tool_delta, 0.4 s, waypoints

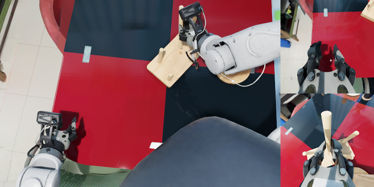R 156 825 490, -42 52 74, 88 3 47, 14. L -255 867 144, 10 57 82, 99 0 -12, 35. Camera 997, 0 96 27, 100 0 0

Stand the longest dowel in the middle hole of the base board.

R467501499500500500486 L500500500500500500501
